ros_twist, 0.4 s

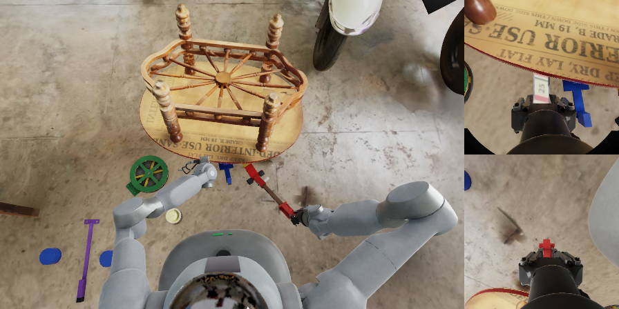R 275 -310 155, 18 13 -97, -56 83 0, 20. L 507 90 22, 26 4 -97, 10 -99 -2, 43. Camera 149 -5 1426, 31 -3 -95, -1 -100 2

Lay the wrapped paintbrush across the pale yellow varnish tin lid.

right_twist: {linear: {x: 0.000, y: 0.000, z: 0.000}, angular: {x: 0.00, y: 0.00, z: 0.00}}
right_gripper: {position: 0.008}
left_twist: {linear: {x: -0.213, y: -0.021, z: 0.003}, angular: {x: 0.00, y: 0.00, z: 0.01}}
left_gripper: {position: 0.029}
